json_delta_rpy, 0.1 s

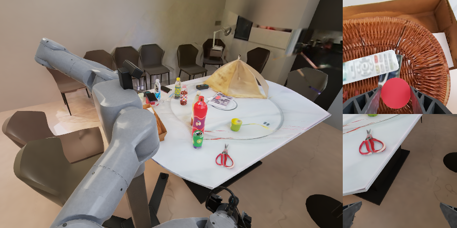R 248 -399 169, 74 32 -60, 37 -93 -3, 82. L 149 359 174, 32 -21 -92, -37 -92 8, 31. Camera -108 -557 795, 42 71 -57, 86 -51 0

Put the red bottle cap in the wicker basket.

{"left": {"position": {"x": 1.6, "y": 3.0, "z": -6.2}, "rotation": {"roll": 0.3, "pitch": -0.2, "yaw": -0.5}, "grip": 0.29}}
